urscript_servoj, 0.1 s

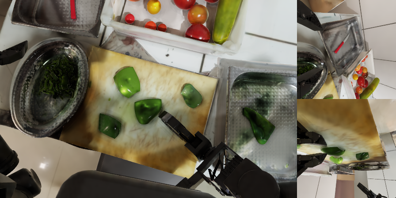R joints 95 -127 -27 -138 35 41 -19, 265 -21 32, 46 78 -43, 20 38 90, 23. L joints 3 7 48 -130 -31 47 -91, 374 444 134, 76 -30 -58, -37 -93 1, 103. Camera 168 5 770, 19 5 -98, 27 -96 0
servoj([1.6576, -2.2148, -0.4744, -2.4086, 0.6146, 0.7157, -0.3320]) # right
rq_move(198) # right
servoj([0.0602, 0.1265, 0.8341, -2.2676, -0.5425, 0.8283, -1.5922]) # left
rq_move(0) # left

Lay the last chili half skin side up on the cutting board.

servoj([1.5409, -2.1561, -0.3880, -2.4933, 0.6409, 0.6976, -0.2156]) # right
rq_move(197) # right
